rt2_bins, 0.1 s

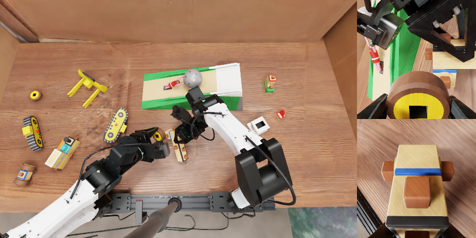R 231 -38 89, -25 50 -83, 53 -65 -55, 31. L 232 42 147, 63 -56 -54, -75 -24 -62, 51. Camera 53 -33 850, 33 0 -95, -1 -100 0

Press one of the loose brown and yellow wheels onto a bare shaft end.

0 128 128 128 129 127 129 255 128 128 127 129 129 127 228
